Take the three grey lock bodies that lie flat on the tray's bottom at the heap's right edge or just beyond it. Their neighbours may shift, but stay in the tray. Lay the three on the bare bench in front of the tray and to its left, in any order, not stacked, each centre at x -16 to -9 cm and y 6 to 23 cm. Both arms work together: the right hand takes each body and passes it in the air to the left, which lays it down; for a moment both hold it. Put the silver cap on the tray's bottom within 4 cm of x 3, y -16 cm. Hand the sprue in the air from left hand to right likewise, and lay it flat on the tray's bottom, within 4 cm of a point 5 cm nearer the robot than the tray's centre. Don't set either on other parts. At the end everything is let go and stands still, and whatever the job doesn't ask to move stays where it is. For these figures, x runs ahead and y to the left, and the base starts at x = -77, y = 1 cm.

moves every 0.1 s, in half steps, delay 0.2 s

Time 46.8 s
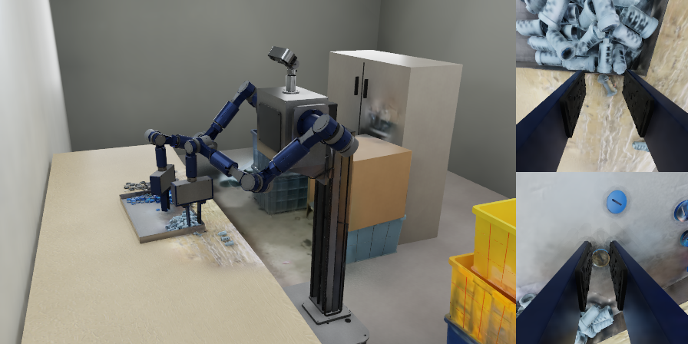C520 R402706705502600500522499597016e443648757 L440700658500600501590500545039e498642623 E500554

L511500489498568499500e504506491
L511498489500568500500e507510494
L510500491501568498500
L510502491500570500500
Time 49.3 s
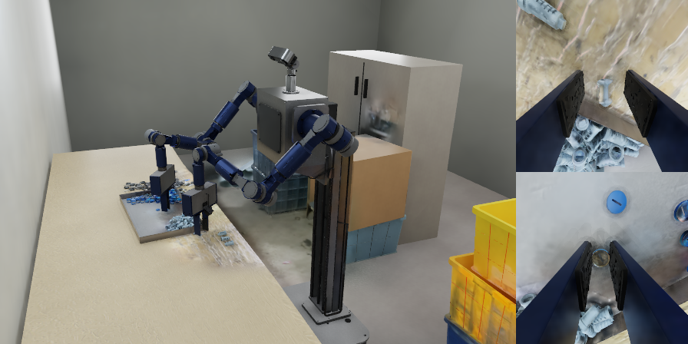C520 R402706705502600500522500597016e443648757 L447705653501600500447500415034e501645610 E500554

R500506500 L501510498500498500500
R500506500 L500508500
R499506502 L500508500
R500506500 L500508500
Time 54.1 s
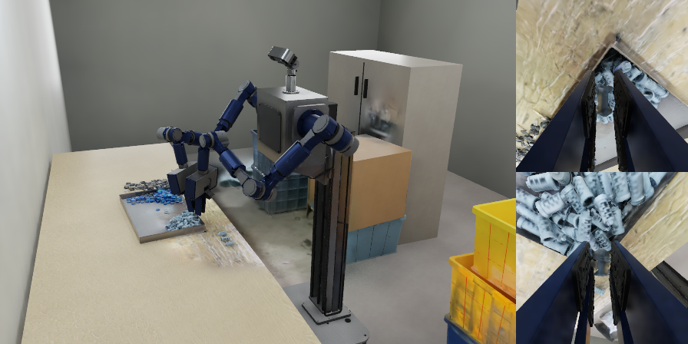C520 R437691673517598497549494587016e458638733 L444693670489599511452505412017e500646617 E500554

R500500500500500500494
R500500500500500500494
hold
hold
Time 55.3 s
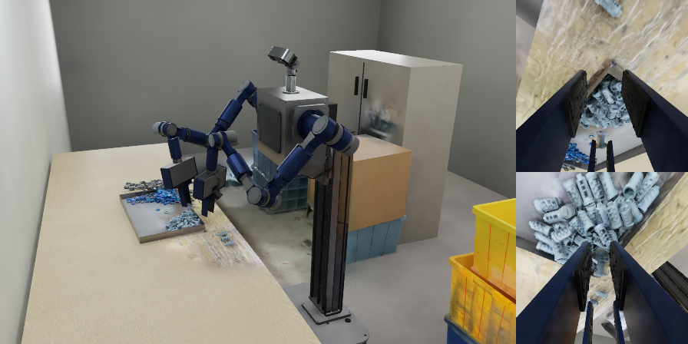C520 R427690683516598492561497580016e454643740 L456690660488599512451505413033e505651609 E500554

R440518596493546497490 L518496477
R440520596493546497490 L503500497
R455546572496532498490 Le502506510
R470568550498520499490 Le502506510
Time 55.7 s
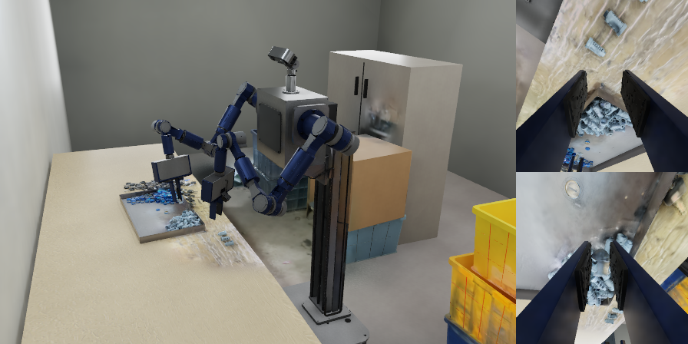C520 R412695705513597480585500552016e453656753 L461689654489599512451505413033e509654604 E500554

R487560525498510499490e524528516
R497546507e521516502
R503530499
R502518501
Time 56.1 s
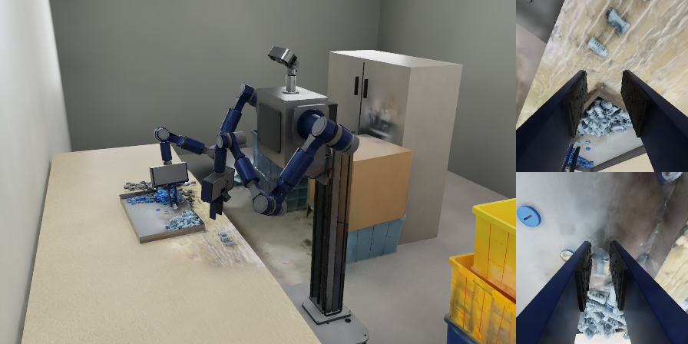C520 R410706710512597478589499546016e455661759 L461689655489599512451505413033e509655604 E500554

R500508500
hold
hold
hold
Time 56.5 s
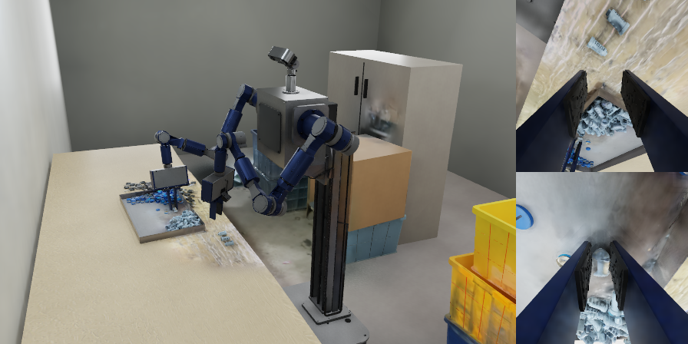C520 R409708710511597478589500546016e456662759 L461689655489599512451505413033e509655604 E500554

R500500500500500500514
R500500500500500500514
R500478500500500500506
R500456500
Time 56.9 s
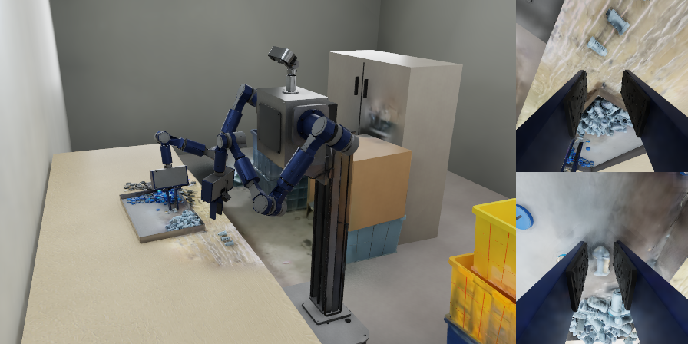C520 R409708710511597478589500546029e456661758 L461689655489599512451505413033e509655604 E500554

R498436499
R501422498
R500436500
R498454499
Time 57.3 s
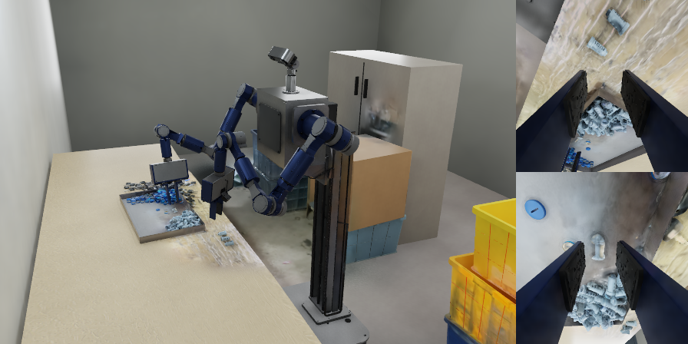C520 R410696710512597479589499546029e453658757 L461689655489599512451505413033e509655604 E500554

R498476499
R500494500
hold
hold
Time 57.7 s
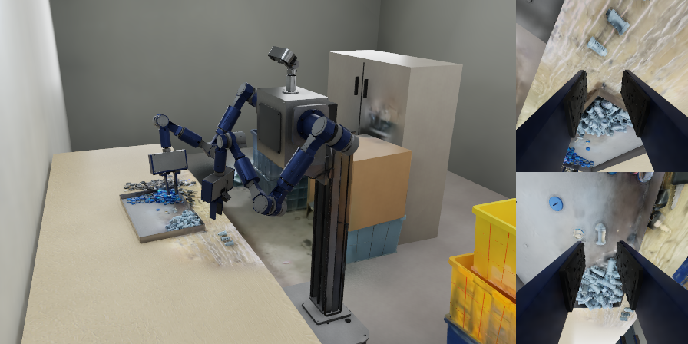C520 R409689710511597478589500546029e450655755 L461689655489599512451505413033e509655604 E500554

hold
hold
hold
hold
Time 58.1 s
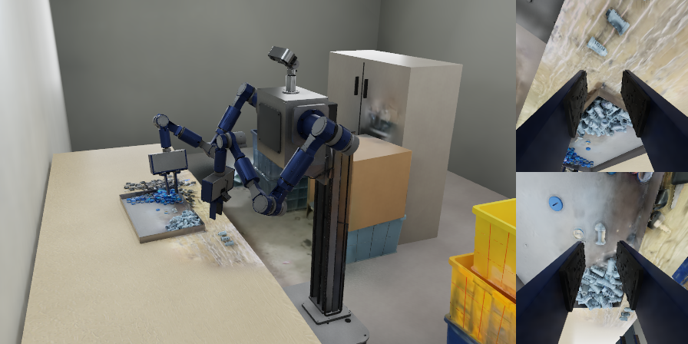C520 R409689710512597478589500546029e450655755 L461689655489599512451505413033e509655604 E500554

hold
hold
hold
hold
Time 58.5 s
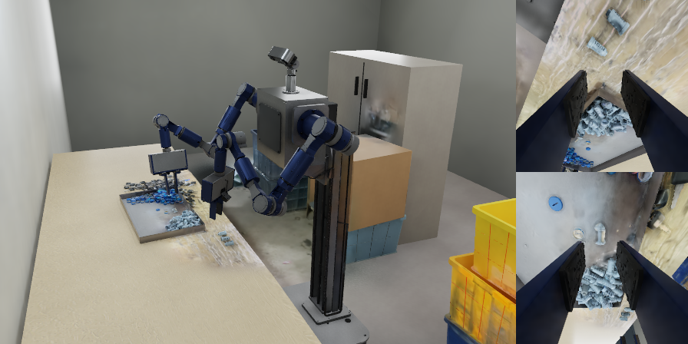C520 R409689710512597478589500546029e450655755 L461689655489599512451505413033e509655605 E500554

hold
hold
hold
hold
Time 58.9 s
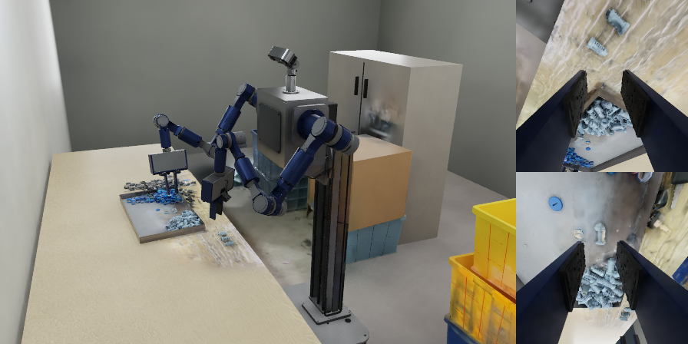C520 R409689710512597478589500546029e450655755 L461689655489599512451505413033e509655605 E500554

done
